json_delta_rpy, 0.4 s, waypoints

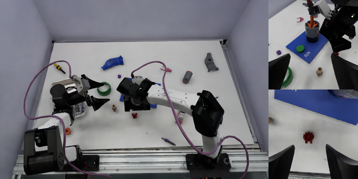R 246 28 82, 38 6 -92, 8 -100 -4, 66. L 283 178 183, 39 -92 0, -92 -39 1, 85. Camera -155 47 969, 50 -1 -87, -1 -100 1

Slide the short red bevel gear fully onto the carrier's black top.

{"right": {"position": {"x": -5.2, "y": 7.3, "z": -5.4}, "rotation": {"roll": -2.0, "pitch": -0.8, "yaw": -0.2}}, "left": {"rotation": {"roll": 0.2, "pitch": 0.0, "yaw": 0.2}, "grip": 1.00}}
